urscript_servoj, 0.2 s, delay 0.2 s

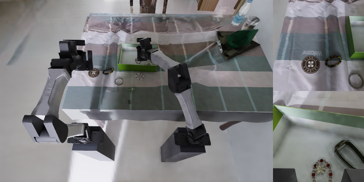R joints 28 145 124 -22 2 17, 557 3 48, 66 32 -68, 26 -95 -19, 16. L joints 0 72 71 -41 1 0, 337 302 234, 75 -1 -66, -2 -100 0, 74. Camera -181 8 886, 49 1 -87, 2 -100 0
servoj([0.4897, 2.5277, 2.1668, -0.3878, 0.0305, 0.2936]) # right
rq_move(199) # right
servoj([0.0022, 1.2571, 1.2429, -0.7143, 0.0153, 0.0062]) # left
rq_move(1) # left

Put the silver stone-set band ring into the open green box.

servoj([0.4916, 2.6452, 2.3152, -0.3819, 0.0455, 0.3091]) # right
rq_move(255) # right
